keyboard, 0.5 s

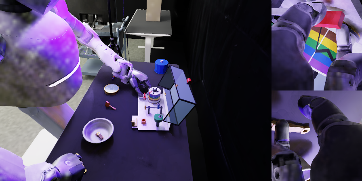R -247 626 296, -18 96 22, -85 -4 -53, 24, tips -48 -75 194, -44 -109 198, -27 -77 97, -7 -80 92, 12 -87 82. L 53 630 746, 22 75 -63, 94 0 33, 20, tips -45 77 188, -44 111 193, -27 81 97, -7 82 90, 12 88 79. Camera 653, 0 63 78, 100 0 0

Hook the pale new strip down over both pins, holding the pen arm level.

R> d19 f12 w45 x3 thumb 0 -1 0 L> a2 r8 w2 e2 x20 thumb 3 6 -3 index 3 -8 -3
